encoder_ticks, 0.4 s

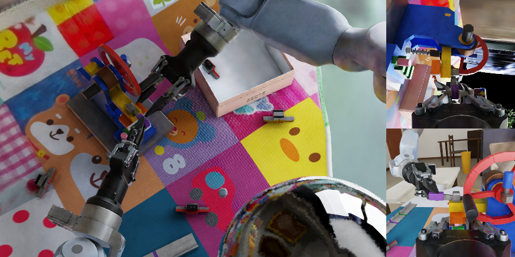R joints 8 60 -60 50 61 15 -79, 494 4 126, -31 89 -35, 95 30 -9, 30. L joints 22 -30 58 -115 -149 -18 28, 448 21 166, 73 -68 -5, 9 3 100, 14. Camera 33 93 1113, 35 -15 -92, -40 -92 0
2135,2736,1368,2621,2737,2213,1153,30,2298,1708,2710,744,352,1842,2364,14

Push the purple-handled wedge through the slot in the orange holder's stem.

2135,2736,1368,2621,2737,2213,1153,0,2297,1705,2701,757,348,1852,2362,0
